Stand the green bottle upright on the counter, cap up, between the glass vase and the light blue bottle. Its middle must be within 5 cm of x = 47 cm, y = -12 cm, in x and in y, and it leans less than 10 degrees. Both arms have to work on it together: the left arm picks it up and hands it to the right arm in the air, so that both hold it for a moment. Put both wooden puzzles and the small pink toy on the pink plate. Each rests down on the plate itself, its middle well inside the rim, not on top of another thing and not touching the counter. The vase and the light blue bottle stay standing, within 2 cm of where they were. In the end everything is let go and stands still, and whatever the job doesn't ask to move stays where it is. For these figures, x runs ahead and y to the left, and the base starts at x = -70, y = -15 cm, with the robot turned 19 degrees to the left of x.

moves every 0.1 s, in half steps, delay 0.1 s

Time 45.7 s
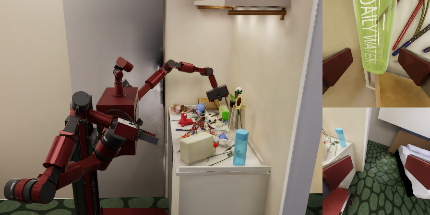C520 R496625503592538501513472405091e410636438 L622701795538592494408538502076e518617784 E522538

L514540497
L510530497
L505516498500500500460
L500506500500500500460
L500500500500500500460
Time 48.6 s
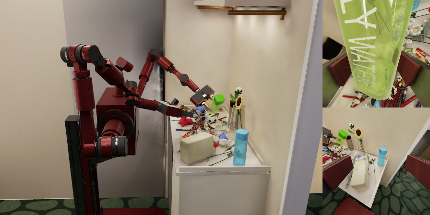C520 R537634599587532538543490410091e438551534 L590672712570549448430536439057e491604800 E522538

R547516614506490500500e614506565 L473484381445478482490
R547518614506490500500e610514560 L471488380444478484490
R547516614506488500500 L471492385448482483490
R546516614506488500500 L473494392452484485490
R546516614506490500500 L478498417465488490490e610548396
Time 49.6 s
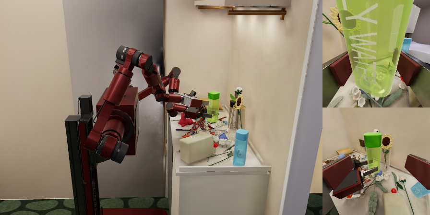C520 R561640657578526558560500420091e481563563 L581667673588500452452500412057e527628776 E522538

R509506525
R502504505
hold
hold
R516504513
R533510524
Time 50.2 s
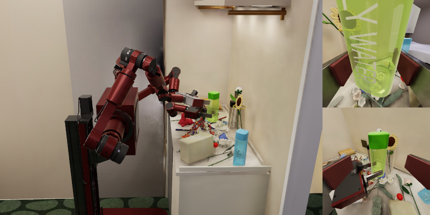C520 R563640661577525558560501420091e485566566 L581667673588500452452500412057e527628776 E522538

R552520538
R566526550
R557524547
R543520537
R533516526
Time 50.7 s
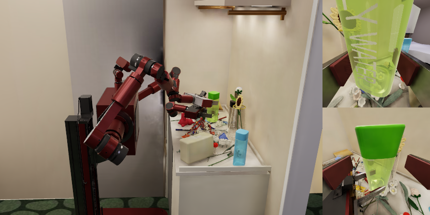C520 R578645671577525558560500420091e493575574 L581667673588500452452500412057e527628776 E522538

R523512518
R511506509498500499460
R501502503500500500460
R499500502500500500460e509502495
R500502500500500500460
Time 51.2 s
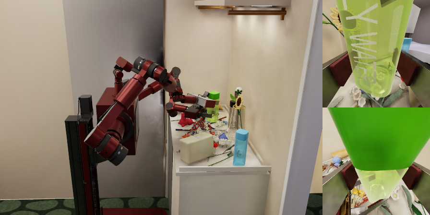C520 R582647675577525558560499420054e496579577 L581667673588500452452500412057e527628776 E522538

R500502500500500500460
R500500500500500500460
R500500500500500500460
hold
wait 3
L500502500500500500530
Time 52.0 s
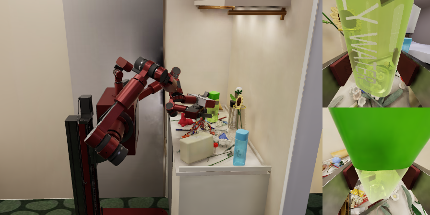C520 R582647675577525558560499420054e497579576 L581667673588500452452500412057e527628776 E522538

L500500500500500500530
L500500500500500500518
hold
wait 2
L480500511
L459500522
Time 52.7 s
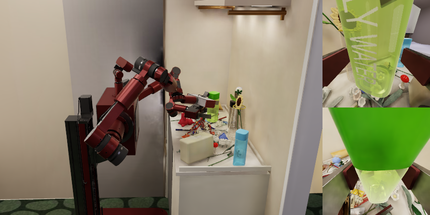C520 R582647675577525558560499420054e497580577 L580666673588499452452500412086e526629778 E522538

R517508485500508500490 L439500534
R533516470500516500490 L425502543
R556528451500524500490 L438502537
R573536437500532500490 L457502528
R584540430500536500490 L477500514
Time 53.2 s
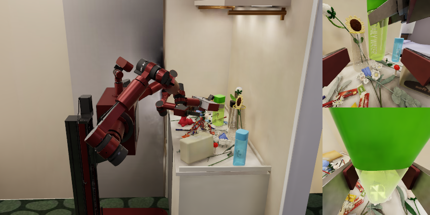C520 R591651666585525546548500412054e500583578 L564666682588499452452500412086e521636786 E522538

R591542429502538501490 L496500505
R600538435502534501490 Le493516508
R603534442499530502490 Le492518510
R597542453499524502490
R590550463502520501490
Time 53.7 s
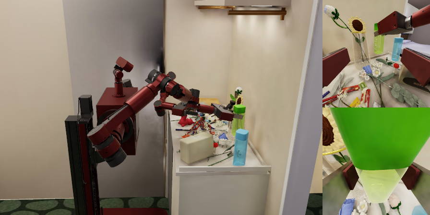C520 R621662647595525516516500401054e512600581 L563666683588500452452500412086e518640789 E522538

R559570476502514501490
R531590487502506501490
R513574494 Le493518508
R500556500 Le492520510
R500538500
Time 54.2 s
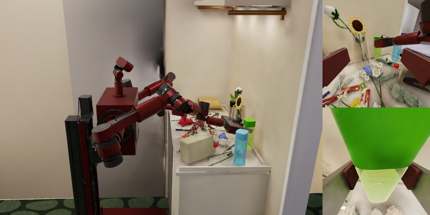C520 R630680643596525510510500400054e521616583 L563666683588500452452500412086e518641790 E522538

R500530500
R500514500
hold
hold
hold
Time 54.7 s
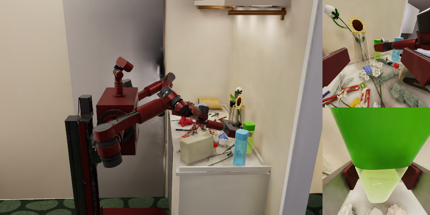C520 R629684644596525510510500400054e522619583 L563666683588500452452500412086e517642790 E522538

hold
hold
R500500500500502500530
R500500500500502500530
R500500500500500500518
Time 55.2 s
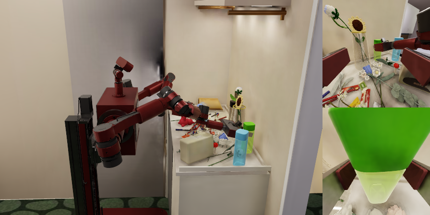C520 R630683643596525509509500400083e522619584 L563666683588500452452500412086e517642790 E522538

hold
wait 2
R481496499
R463490496
R438480494
R419476493
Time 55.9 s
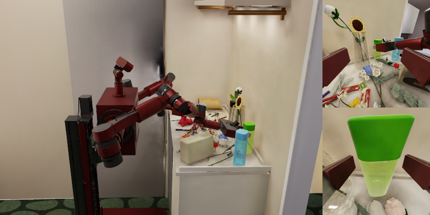C520 R622681642596525509509501400083e518613584 L563666683588500452452500412086e517642790 E522538

R417474492
R418476490
R438480494
R458484498
R479494498
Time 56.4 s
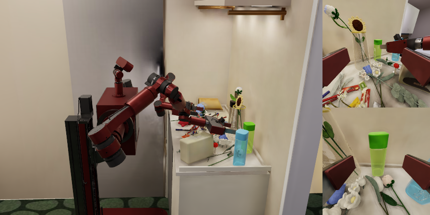C520 R604676641596525509509500400083e510601586 L563666683588500452452500412086e517642791 E522538

R496498498e506498491
Re507502492
hold
hold
hold
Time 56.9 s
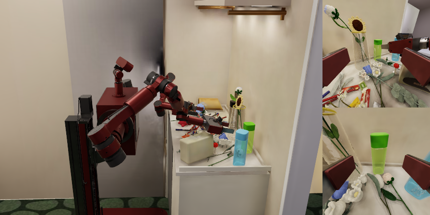C520 R602676642596525509510501400083e509600586 L563666683588500452452500412086e517642791 E522538

hold
hold
hold
hold
hold
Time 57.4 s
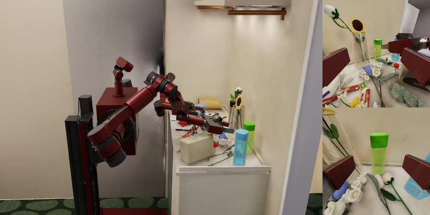C520 R602676642596525509510501400083e509600586 L563666683588500452452500412086e517642791 E522538

hold
hold
hold
hold
hold
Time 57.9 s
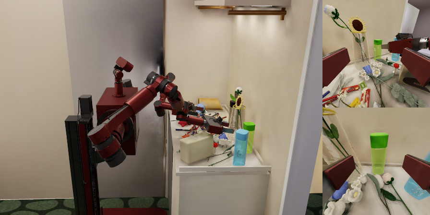C520 R602676642596525509510501400083e509600586 L563666683588500452452500412086e517642791 E522538

done
